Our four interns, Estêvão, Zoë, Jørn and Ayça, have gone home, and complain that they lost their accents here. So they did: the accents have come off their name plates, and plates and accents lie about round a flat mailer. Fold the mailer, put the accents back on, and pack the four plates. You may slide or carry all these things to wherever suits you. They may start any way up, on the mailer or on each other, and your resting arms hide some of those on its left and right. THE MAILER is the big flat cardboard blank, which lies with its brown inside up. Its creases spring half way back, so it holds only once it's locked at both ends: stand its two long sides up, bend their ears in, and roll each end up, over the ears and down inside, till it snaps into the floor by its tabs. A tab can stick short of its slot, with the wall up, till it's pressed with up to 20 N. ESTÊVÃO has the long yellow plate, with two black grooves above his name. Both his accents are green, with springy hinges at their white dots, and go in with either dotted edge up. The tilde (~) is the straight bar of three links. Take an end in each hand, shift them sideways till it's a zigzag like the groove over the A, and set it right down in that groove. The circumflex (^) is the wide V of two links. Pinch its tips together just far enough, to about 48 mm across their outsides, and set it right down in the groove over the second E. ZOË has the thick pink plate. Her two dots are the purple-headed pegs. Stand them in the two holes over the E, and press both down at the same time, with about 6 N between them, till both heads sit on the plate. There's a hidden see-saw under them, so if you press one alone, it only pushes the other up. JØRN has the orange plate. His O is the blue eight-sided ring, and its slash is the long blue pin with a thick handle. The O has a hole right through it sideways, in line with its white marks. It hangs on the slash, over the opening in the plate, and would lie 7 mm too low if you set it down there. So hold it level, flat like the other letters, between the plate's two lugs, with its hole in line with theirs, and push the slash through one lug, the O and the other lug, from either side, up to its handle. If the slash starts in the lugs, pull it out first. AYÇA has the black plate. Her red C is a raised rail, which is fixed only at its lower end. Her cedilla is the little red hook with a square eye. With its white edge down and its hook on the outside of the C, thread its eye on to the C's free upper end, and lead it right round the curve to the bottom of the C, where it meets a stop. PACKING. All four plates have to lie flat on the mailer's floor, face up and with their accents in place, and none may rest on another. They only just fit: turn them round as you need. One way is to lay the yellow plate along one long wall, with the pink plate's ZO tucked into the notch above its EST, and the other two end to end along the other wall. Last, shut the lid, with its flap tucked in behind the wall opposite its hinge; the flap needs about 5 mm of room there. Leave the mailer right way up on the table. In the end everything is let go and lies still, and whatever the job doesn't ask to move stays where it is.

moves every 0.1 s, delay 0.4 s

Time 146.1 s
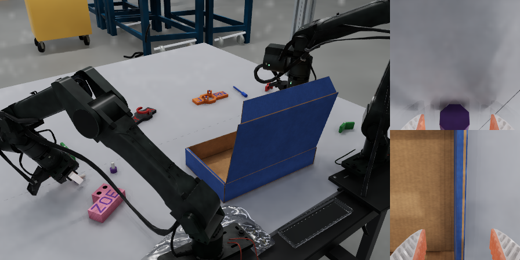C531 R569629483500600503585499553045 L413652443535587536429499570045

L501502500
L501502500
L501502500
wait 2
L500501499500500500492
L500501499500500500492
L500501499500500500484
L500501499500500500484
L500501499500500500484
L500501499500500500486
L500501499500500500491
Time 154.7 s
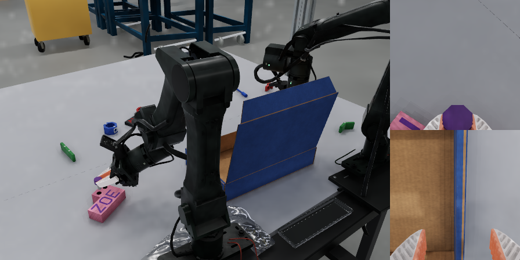C531 R569629483500600503585499553045 L436638422414550491489500599018

L499511498
L499509498
L499508498
L499508498
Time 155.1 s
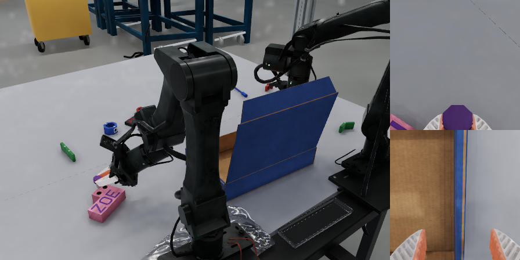C531 R569629483500600503585499553045 L435639423413549492490498599018

L499507498
L499507498
L499507498
L499507498
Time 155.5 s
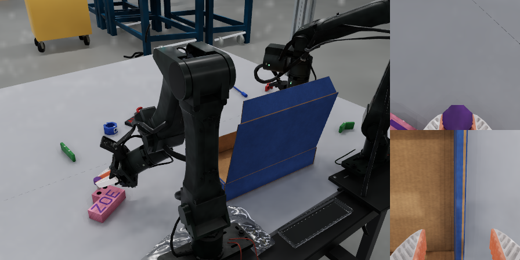C531 R569629483500600503585499553045 L435639423413549492490499600018

L499507498
L499506498
L499504499
L499502499
L499502500
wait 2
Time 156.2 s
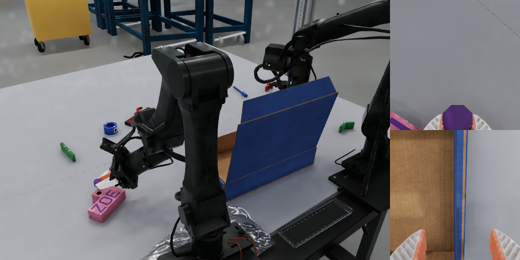C531 R569629483500600503585499553045 L435641423414550491490500600018

hold
L498501500
L498502500
L499502501
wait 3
